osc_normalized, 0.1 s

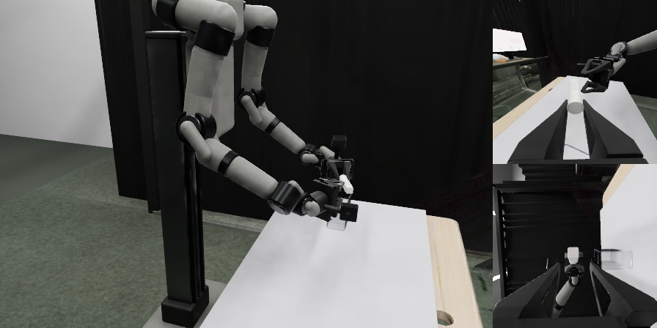R 436 -65 182, 45 89 0, -1 0 -100, 49. L 435 26 184, 31 -95 0, -95 -31 0, 25. Base. Camera 521 -1133 644, -30 89 -34, 95 32 0

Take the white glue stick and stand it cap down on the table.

[0.007, 0.028, -0.006, 0.000, 0.000, 0.000, -0.11, 0.000, 0.000, 0.000, 0.000, 0.000, 0.000, 0.50, 0.000, 0.000, 0.000]
